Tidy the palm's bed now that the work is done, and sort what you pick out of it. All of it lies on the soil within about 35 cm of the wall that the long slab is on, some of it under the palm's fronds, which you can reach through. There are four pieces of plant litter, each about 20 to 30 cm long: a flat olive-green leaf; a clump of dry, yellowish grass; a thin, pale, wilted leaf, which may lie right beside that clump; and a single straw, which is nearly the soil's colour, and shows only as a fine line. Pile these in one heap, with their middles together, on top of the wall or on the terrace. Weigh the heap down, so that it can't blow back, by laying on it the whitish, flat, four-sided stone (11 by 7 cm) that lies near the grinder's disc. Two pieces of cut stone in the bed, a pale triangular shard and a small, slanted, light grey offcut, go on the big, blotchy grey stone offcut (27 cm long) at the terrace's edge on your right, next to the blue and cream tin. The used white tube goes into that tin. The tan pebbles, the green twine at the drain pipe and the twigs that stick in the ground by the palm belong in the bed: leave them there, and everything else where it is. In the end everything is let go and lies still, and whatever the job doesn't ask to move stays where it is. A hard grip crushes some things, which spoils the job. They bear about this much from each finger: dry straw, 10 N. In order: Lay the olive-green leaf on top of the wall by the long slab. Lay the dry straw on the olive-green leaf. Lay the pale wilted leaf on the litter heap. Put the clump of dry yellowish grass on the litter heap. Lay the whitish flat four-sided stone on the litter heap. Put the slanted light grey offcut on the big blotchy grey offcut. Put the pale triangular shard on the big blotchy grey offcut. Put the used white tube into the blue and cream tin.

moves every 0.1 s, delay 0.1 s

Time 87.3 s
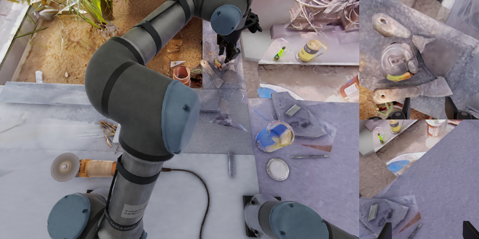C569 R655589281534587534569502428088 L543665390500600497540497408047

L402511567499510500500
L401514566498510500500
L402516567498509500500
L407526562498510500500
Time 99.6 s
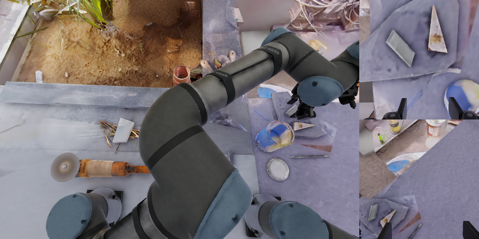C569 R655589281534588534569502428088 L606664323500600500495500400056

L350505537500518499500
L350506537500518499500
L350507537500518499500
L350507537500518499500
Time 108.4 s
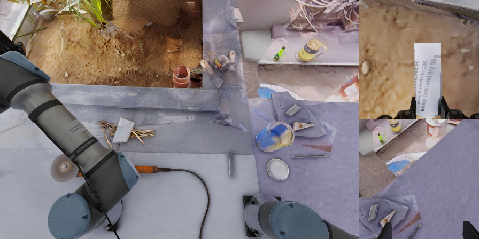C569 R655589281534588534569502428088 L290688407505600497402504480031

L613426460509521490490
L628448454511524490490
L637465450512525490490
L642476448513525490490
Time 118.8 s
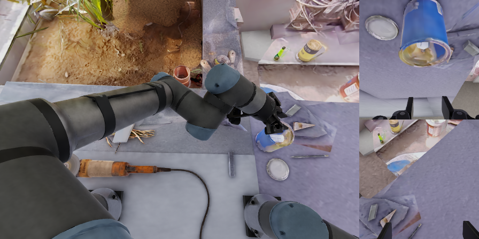C569 R655589281534588534569502428088 L584641301578561488515500599039

hold
hold
hold
hold
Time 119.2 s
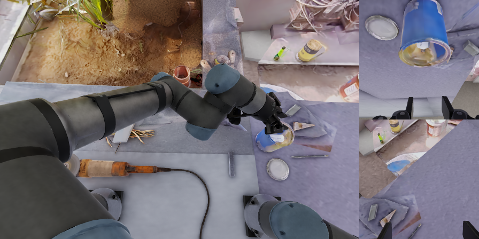C569 R655589281534588534569502428088 L584641301578561488515500599039

done
